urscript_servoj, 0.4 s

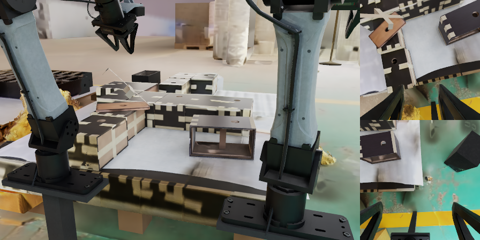R joints -14 77 99 -85 -7 -12, 272 -277 418, 47 0 -88, -1 -100 -1, 98. L joints -4 72 81 -67 -3 9, 301 215 369, 53 1 -85, -19 -97 -13, 48. Camera -474 -203 430, 91 30 -30, 31 -95 0
servoj([-0.2414, 1.3453, 1.7295, -1.4843, -0.1173, -0.2058]) # right
rq_move(0) # right
servoj([-0.0785, 1.2610, 1.4091, -1.1608, -0.0550, 0.1598]) # left
rq_move(129) # left

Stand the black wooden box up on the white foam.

servoj([-0.5513, 1.3144, 0.9929, -0.6144, -0.6231, 0.1439]) # left
rq_move(152) # left
